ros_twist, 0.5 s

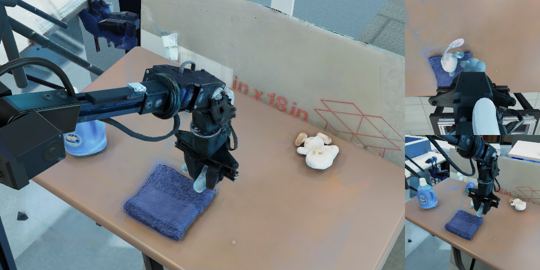R 289 -49 84, 1 -1 -100, -5 -100 1, 18. Camera -102 -314 655, 57 39 -72, 57 -82 0

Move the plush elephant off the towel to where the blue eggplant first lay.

twist: {linear: {x: 0.070, y: -0.077, z: -0.087}, angular: {x: -0.01, y: 0.02, z: -0.01}}
gripper: {position: 0.005}
